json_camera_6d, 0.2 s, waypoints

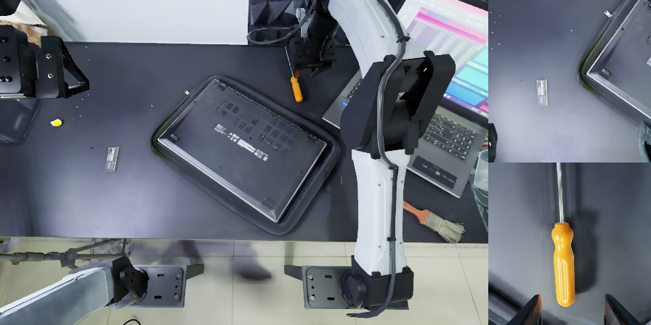R 159 -239 618, -1 25 97, 99 -9 4, 42. L -273 -109 318, 1 -8 100, 100 -2 -1, 98. Camera 557, 0 -38 -93
{"right": {"position": [0.159, -0.239, 0.618], "rotation": [-0.101, -0.962, 0.252, 0.995, -0.095, 0.038], "gripper": 0.042}, "left": {"position": [-0.273, -0.109, 0.318], "rotation": [-0.020, -0.996, -0.084, 1.000, -0.019, -0.008], "gripper": 0.098}}

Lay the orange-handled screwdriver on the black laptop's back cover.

{"right": {"position": [0.154, -0.232, 0.628], "rotation": [-0.118, -0.956, 0.267, 0.993, -0.109, 0.047], "gripper": 0.042}, "left": {"position": [-0.273, -0.109, 0.318], "rotation": [-0.020, -0.996, -0.084, 1.000, -0.019, -0.008], "gripper": 0.098}}
